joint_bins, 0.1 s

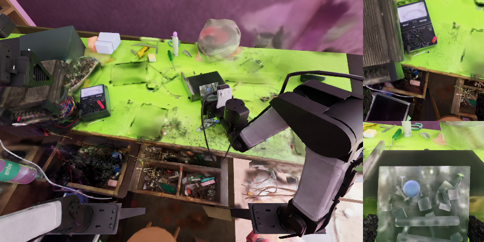R joints 28 122 38 69 11 5, 436 -116 43, 93 27 -25, 27 -96 -2, 83. L joints 13 77 98 -85 7 11, 271 353 304, 47 -1 -88, 0 -100 1, 94. Camera 30 16 544, 50 -1 -87, 0 -100 1

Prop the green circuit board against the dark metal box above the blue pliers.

128 126 126 126 128 128 199 128 128 128 128 128 128 255
